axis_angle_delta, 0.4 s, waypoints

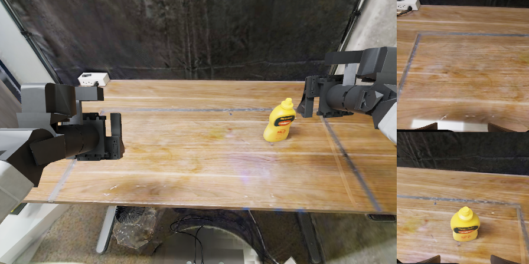R 475 -296 252, 85 10 -52, 11 -99 0, 73. L 336 251 230, 75 1 -66, 2 -100 1, 73. Camera 30 11 622, 69 3 -72, 2 -100 -1

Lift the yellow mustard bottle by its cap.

right position: 12.3 0.8 -7.4; gripper: 6.9
left position: 0.0 0.0 0.0
